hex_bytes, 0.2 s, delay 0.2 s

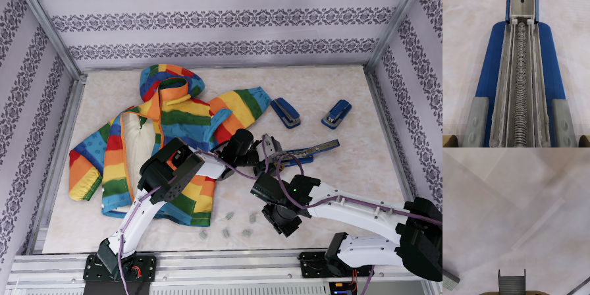R 143 896 258, -8 100 1, 61 6 -79, 10. L 178 942 490, 91 38 17, 19 -1 -98, 59. Camera 953, -1 87 49, 100 1 0

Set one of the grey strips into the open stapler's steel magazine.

8D57CD79D8077BB86CFFF80080080080080080088B
